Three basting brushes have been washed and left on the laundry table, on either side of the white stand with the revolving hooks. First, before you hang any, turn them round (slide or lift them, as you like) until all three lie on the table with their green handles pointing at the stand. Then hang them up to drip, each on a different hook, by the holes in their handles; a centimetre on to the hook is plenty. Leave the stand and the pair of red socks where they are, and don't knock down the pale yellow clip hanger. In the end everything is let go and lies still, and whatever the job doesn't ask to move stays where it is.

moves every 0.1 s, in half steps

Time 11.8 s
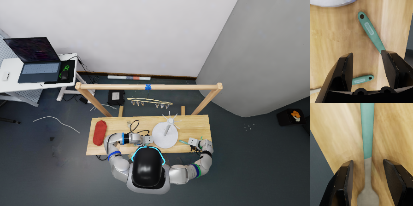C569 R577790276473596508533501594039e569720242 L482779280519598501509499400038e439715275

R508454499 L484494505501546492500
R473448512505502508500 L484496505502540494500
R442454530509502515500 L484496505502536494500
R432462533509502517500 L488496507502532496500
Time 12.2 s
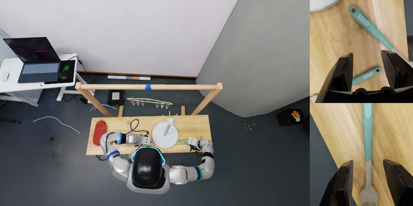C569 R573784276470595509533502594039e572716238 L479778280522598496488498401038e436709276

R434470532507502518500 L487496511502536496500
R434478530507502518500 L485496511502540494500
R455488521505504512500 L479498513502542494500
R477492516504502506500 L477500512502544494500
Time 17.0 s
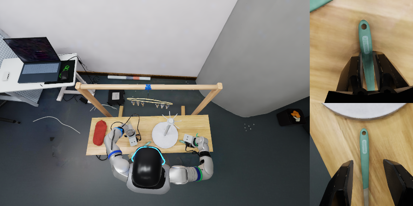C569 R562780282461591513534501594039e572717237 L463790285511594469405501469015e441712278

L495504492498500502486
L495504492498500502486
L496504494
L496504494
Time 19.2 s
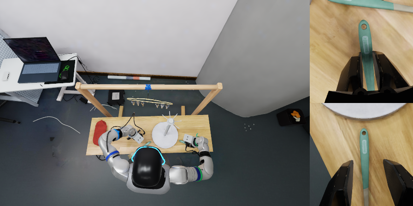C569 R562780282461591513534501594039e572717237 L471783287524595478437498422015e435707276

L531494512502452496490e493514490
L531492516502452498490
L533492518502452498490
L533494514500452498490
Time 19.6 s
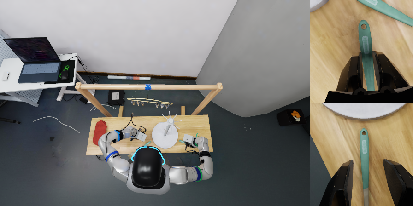C569 R562780282461591513534501594039e572717237 L475783289528595487462499408015e434709275

L533494512500452496490
L531494514502452496490
L531494514502452496490
L531496514500454496490
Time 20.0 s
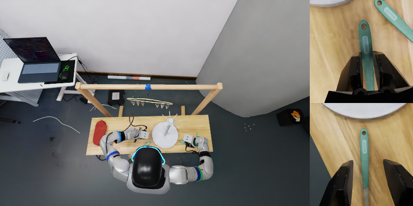C569 R562780282461591513534501594039e572717237 L479783291531595496489499401015e436712274

L529512512500458498490
L527528510500462498490
L517532511502476498490
L507528512502488498490
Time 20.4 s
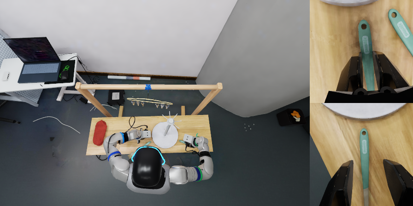C569 R562780282461591513534501594039e572717237 L482789291531595501508498400015e439718274

L505516512502496496490
L507510508
L506502506502500498525
L504502504504500500525
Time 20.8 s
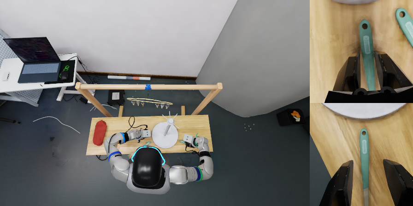C569 R562780282461591513534501594039e572717237 L482791292532595502510498401028e440719274

L506500500502502498519
L506498502
L504498502
L504498502
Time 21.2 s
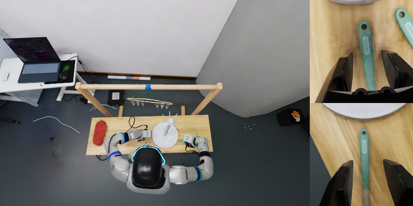C569 R562780282461591513534501594039e572717237 L483791292532595502509499400038e440719274

L504498502
L504498502
L504498502
L504474502
L502452502
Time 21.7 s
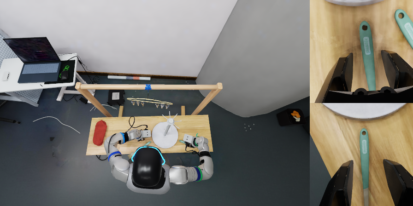C569 R562780282461591513534501594039e572717237 L483789292532595503509500400038e439719273

L507444482500482496500
L513452461499466492500
L519468449499458490500
L519478453499458490500e483542453
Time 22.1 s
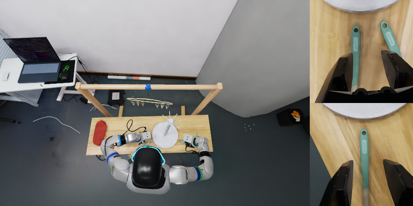C569 R562780282461591513534501594039e572717237 L484783286534593510528500404038e435719269

L514486471500472494500e492536464
L511486481504476494500
L509486483506478496500
L510492473500478494500
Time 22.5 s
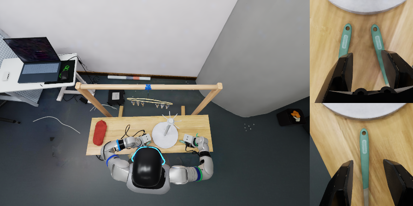C569 R562780282461591513534501594039e572717237 L485781282535592518544501410038e433725263

L511490479500482494500
L507494484500488496500
L507494482500490496500
L509496479500490496500
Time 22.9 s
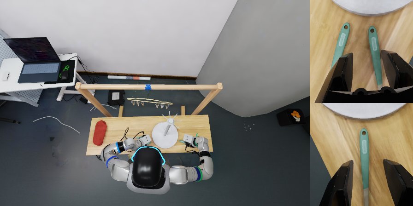C569 R562780282461591513534501594039e572717237 L486781280534591522552501415038e433727259

L508496475498488496500
L511496477498490496500
L509496483498494496500
L507496487
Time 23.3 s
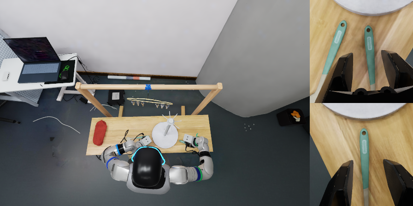C569 R562780282461591513534501594039e572717237 L486780278534591525557502418038e433729257

L505498490
L505500490
L505500488
L503500488
L503500490
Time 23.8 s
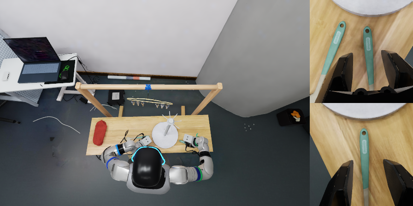C569 R562780282461591513534501594039e572717237 L487780278534590525557501418038e433729256

L501500492
L500500496
hold
hold
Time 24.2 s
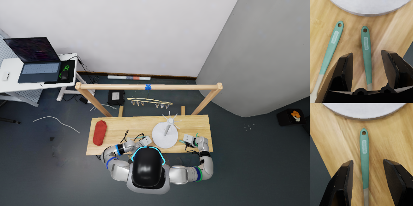C569 R562780282461591513534501594039e571717237 L487780277535591524557500418038e433729256

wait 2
R496508500 L502514502
R490518501 L504526504
R488526501500496500500 L503538510
R490528499 L501540512
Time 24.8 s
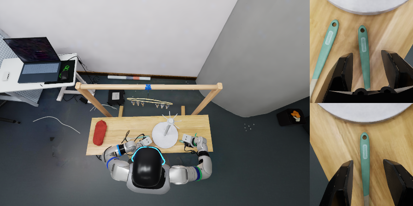C569 R560783282460591513533501594039e570719238 L488784277535591522557498418038e434730256

R496522498 L499530510
R498522496 L499524508
R498522498 L498518506
R498522496 L498518504
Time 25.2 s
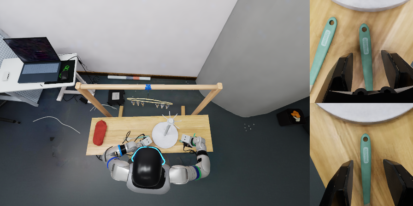C569 R559786282460591513533501594039e569721239 L488788277535591523557498418038e435731256

R500516496 L498514504
R500514496 L500510504
R500516498 L500508504
R500516496 L500508504
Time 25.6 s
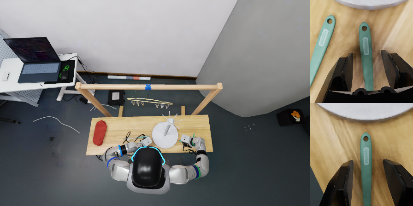C569 R559788282460591513533500594039e568722240 L488790277535591523557499418038e435731256

R500514496 L498506504502500500462
R500512496 L498504504502500500462
R500508498498498500461 L498502504502500502476
R500506496498498500461 L498502504502500502486
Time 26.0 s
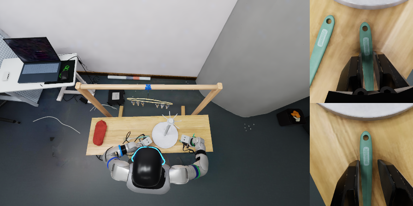C569 R559790283460591513533500594020e567723241 L488790277536591523557498418015e435731256

R500504496498498500476 L498502504502500502486
R498504494498498500486 L498502502502500502486
R498504494498498498486 L498502504
R498504496498498498486 L496502502
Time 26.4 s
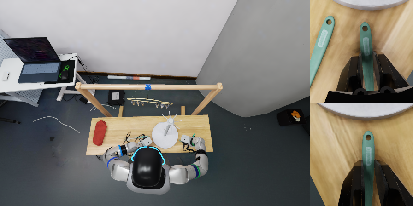C569 R559790283460591513532500595015e567723241 L488790277536591523557498418015e436731256

R498504494
R500504494
R500504494
R500502494
R500502494
R500502496
R500502496
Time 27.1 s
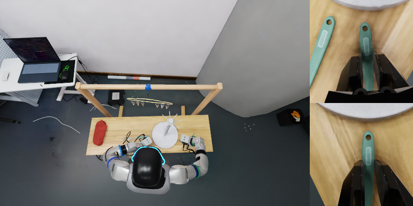C569 R559790283461591513532500595015e568722241 L488790277536591523557498418015e435731256

R500502496
R500476496500500504490 L498474502504500498490
R500448496503500510490 L498448502506500494490
R492408503508502524490 L506410504511504481490
R487382519516502533490 L516390505514508471490
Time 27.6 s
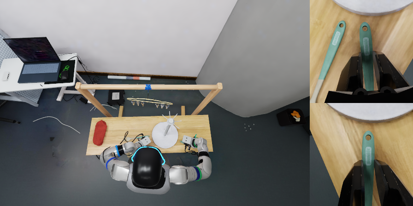C569 R560782280455588512532503595015e570719237 L486781279539588528556502417015e431728255

R481380521519502541490 L519390511520512465490
R478386524521502545490 L525396512519514459490
R480394523523504547490 L525406516521516458490
R483398521523504547490 L526408522523516458490
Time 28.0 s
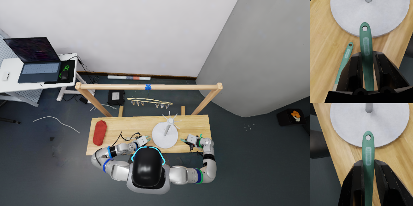C569 R556764282434572520532504595015e573714234 L488765281558575533550499413015e423719252

R485400521523504545490 L526412524523516458490
R489402519521504545490 L524412524523516456490
R489404517521504543490 L522412525523516456490
R489404517521506545490e508480495 L520412527523516458490
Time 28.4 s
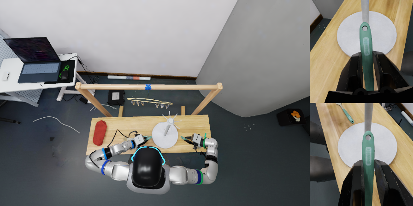C569 R553750283418551527533503594015e573713232 L491752284577555533541498409015e418712249

R487406515521506545490e508478495 L518412527523516458490
R487406513521504545490 L516414525521516458490
R485408511521504545490 L514414525519514459490
R487402513523504545490 L514414525517514459490
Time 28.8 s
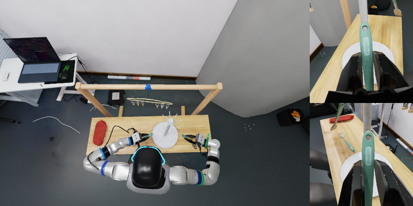C569 R550736285409525533535503594015e574711231 L494739287590531530532499405015e418710248

R485402513523504545490 L513416521515514459490
R485402513521504545490 L513414521513514457490
R485402511521504545490e502492494 L513414521513514457490e513532507
R485402511521504547490e502494494 L513414521511514455490e517536513
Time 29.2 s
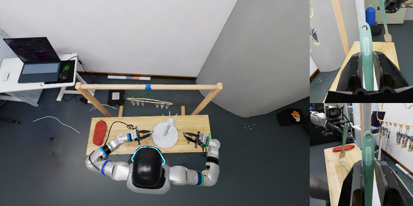C569 R547721286407497536536503593015e574711230 L497726290597506522522499402015e419714249

R483404511523504545490 L513414521511512457490
R479404511523504545490 L513414521511512457490
R481412511521504541490 L515414519507514457490
R483420509518504535490 L517416519507514457490
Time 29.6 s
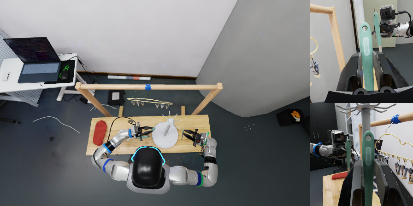C569 R542708288411471536537502593015e574712229 L501712293597480513513500401015e424720253

R490446507511502521490 L511436513504510468490
R496466502509502511490 L507458510503504478490
R502482502506502504490 L502472506501502486490
R504484500506502502490 L502472506501504486490
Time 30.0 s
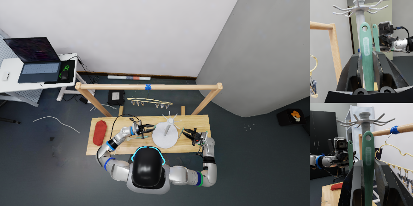C569 R541704289414465536538503593015e573713229 L502707294595469509509499400015e427723257

R504486500506502502490 L502472506501504488490
R504486500506502502490 L502470506501504488490
R502490500 L500476504501502490490
R502494500 L498482502501500492490
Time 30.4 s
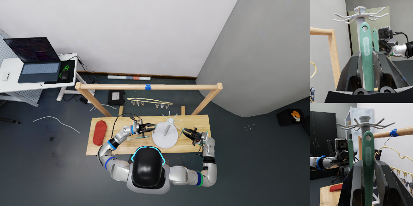C569 R541703289414464536538501592015e573713229 L503704294593465507507499400015e429724258

L496486502
L496488502
L496488502
L496488502
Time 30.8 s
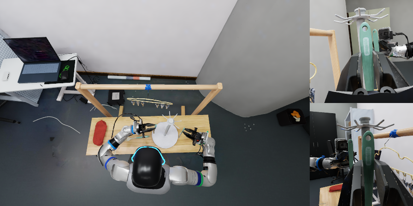C569 R542702289414463536538501592015e573713229 L503704294593464507507499400015e429724258

L498490502
L498490502
L498494500
hold
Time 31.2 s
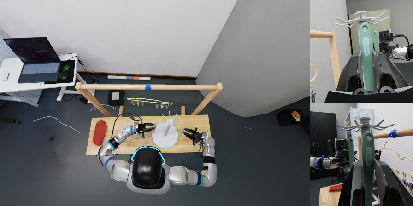C569 R542702289414463536538501592015e573713229 L503703295592462507508500400015e429724258

hold
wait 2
L504490502
L506480506
L509474507
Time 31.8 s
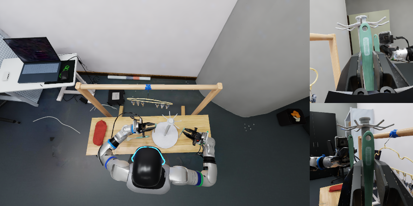C569 R542702289414463536538501592015e573713229 L504700295592462507507500400015e429723260

L511474507
L512478505
L514484505
L510492503
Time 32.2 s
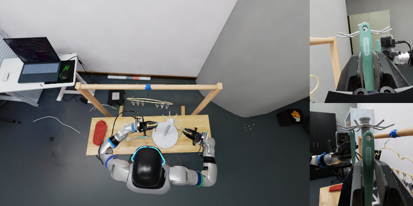C569 R542702289414463536538501592015e573713229 L505696296592462507508501400015e430722262

L506498502
L504502502
hold
hold
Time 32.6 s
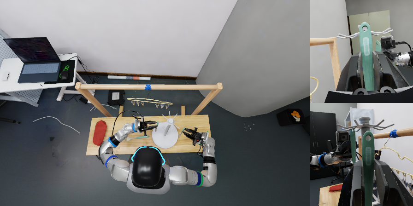C569 R542702289414463536538501592015e573713229 L506696296592462507507500400015e430722263

hold
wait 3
L504500500
L510500501
L514502501
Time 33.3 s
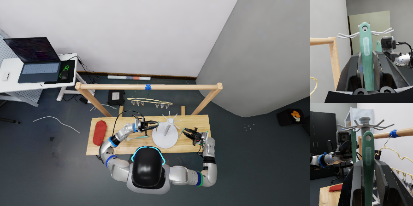C569 R542702289414463536538501592015e573713229 L507696296592462507507499400015e431722263

L514504501
L514506501
L514506501
L514506501
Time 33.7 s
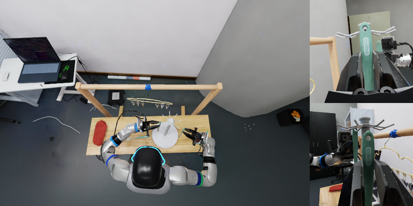C569 R542702289414463536538501592015e573713229 L509696296592461507507499400015e433723264

L514506501
L510504499
L506504500
hold
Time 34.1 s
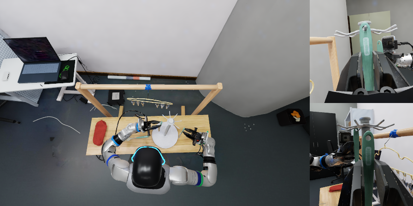C569 R542702289414463536538501592015e573713229 L511696297592461507507499400015e434723265

hold
hold
L500502504502506502490
L501502508502512502490
L501502510500516502490
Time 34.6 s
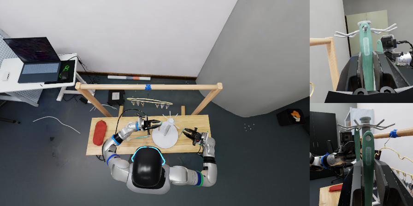C569 R542702289414463536538501592015e573713229 L511696297593462503504502400015e435723267

L501504512496518500490
L499504512496518500490
L499504514496518500490
L501504514496516500490
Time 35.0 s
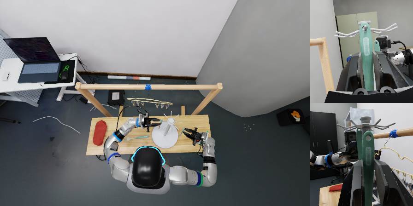C569 R542702289414463536538501592015e573713229 L511696299592462493494502400015e437722270

L501504514496516500490
L501504514496516502490
L501504516496516502490
L501504512494510500490
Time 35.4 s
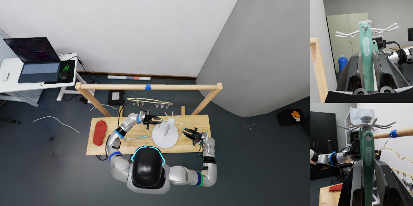C569 R542702289414463536538501592015e573713229 L512696301591463483482502402015e441720273

L499506508494504500490
L498504504496500500515
L500504504496500502515
L500502502498500500511
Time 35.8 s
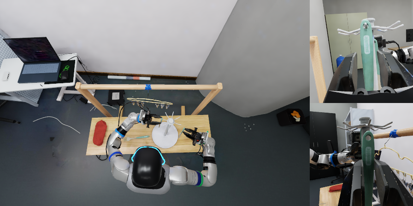C569 R542702289414463536538501592015e573713229 L512697302591463483481500402028e441720274

hold
hold
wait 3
L482502503
L464508506
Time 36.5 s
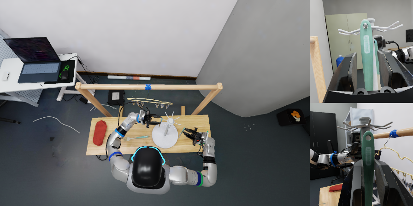C569 R542702289414463536538501592015e573713229 L510697302591463483481500402028e441720273

L447528510501498508500
L441542512503498514500
L441550510503500518500
L452562505506498526500
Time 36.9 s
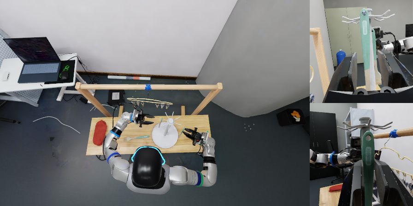C569 R542702289414463536538501592015e573713229 L500704304594469483482499402028e436719271

L460574501506496534500
L474562498506496530500
L478566495506496532500
L478574493507494538500
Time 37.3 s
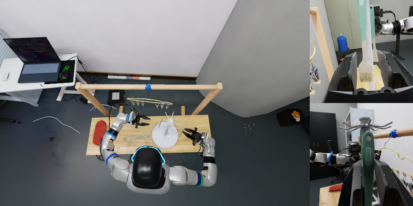C569 R542702289414463536538501592015e573713229 L495715303598487485485499401028e432717268

L475586492507492546500
L477586489507490548500
L479586487505490546500
L479584487505492546500
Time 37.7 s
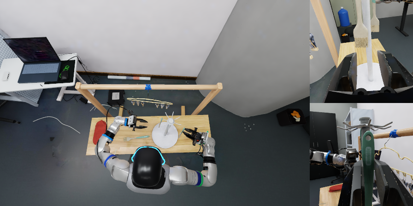C569 R542702289414463536538501592015e573713229 L491729302599514491491499400028e427715264

L479586487503492546505
L479586487503490548505
L479588485501490548500
L479588483501490548500
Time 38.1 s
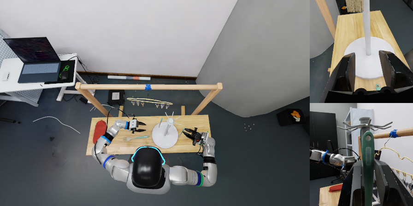C569 R542702289414463536538501592015e573713229 L488743300592539497497499400032e425713262

L479588483499490548500
L479588483499490548500
L479588483499490548500e502510496
L477586484499490548500e506516498
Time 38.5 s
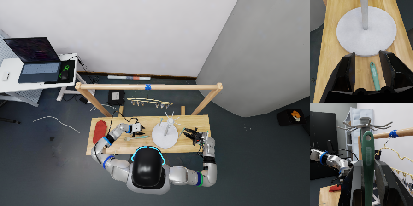C569 R542702289414463536538501592015e573713229 L486757296579562501503498400032e424714262

L479586483499490550505
L477580487501490548505
L481558489500494534500
L481550491500494530500
